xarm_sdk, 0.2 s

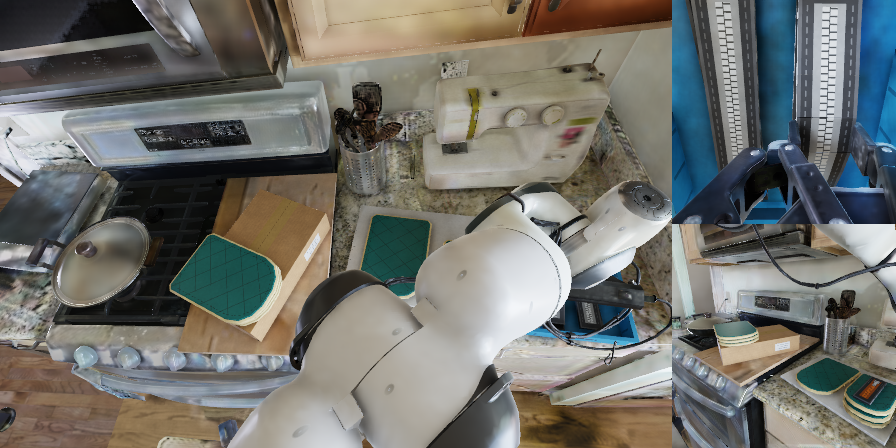R 498 -551 54, 11 -1 -99, 13 99 0, 42. Camera 142 -205 847, 53 16 -83, 7 -99 -15
arm.set_servo_cartesian([497.5, -551.0, 53.6, 179.9, 6.2, 172.8])
arm.set_gripper_position(402)

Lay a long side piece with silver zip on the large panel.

arm.set_servo_cartesian([493.6, -544.5, 134.6, 179.9, 5.3, 172.6])
arm.set_gripper_position(220)
